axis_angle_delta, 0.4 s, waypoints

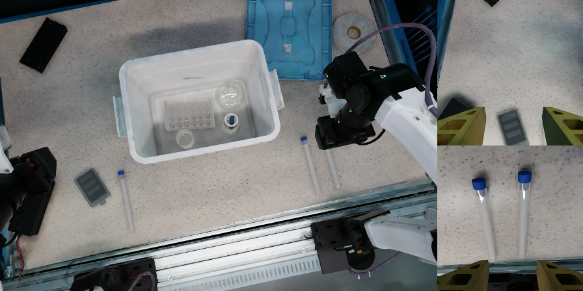R 227 -280 108, -19 -5 -98, 1 -100 5, 34. L 297 347 235, 63 5 -78, 11 -99 2, 42. Camera 172 13 761, 15 -3 -99, -20 -98 0

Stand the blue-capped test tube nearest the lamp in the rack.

right position: -1.9 -1.1 -3.2; rotation: 0.27 0.96 0.10 9.3; gripper: 3.3
left position: -0.7 2.7 -0.4; rotation: 0.42 -0.75 0.52 3.4; gripper: 4.2
